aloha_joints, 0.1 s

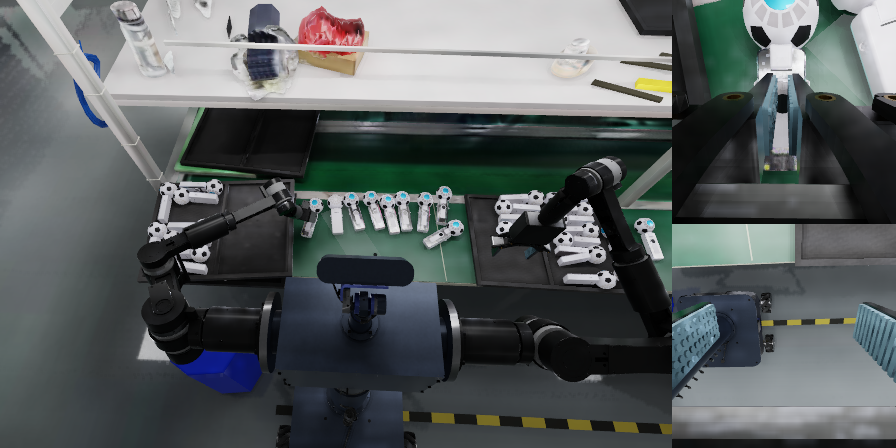R joints 30 2 -114 105 115 32, 288 -433 345, 3 2 -100, -4 -100 -2, 84. L joints 15 58 -83 122 -60 135, 555 181 66, 45 -10 -89, -24 -97 -1, 7. Camera -199 33 1321, 50 3 -86, 5 -100 -1
[0.266, 1.004, -1.450, 2.125, -1.039, 2.360, 0.08, 0.525, 0.043, -1.987, 1.827, 2.004, 0.564, 1.00]

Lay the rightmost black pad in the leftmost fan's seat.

[0.268, 1.013, -1.429, 2.114, -1.031, 2.373, 0.06, 0.525, 0.043, -1.987, 1.827, 2.004, 0.564, 1.00]
